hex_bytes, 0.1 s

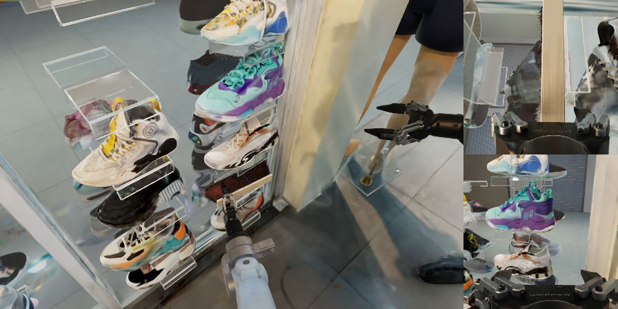R 324 411 529, -80 28 53, 56 1 83, 103. L -27 739 564, -25 3 97, 2 100 -3, 83. Camera 1159, 0 71 71, 100 0 0

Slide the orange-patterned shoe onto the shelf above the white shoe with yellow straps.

8008008008008008000007F280F74D8008008002EB
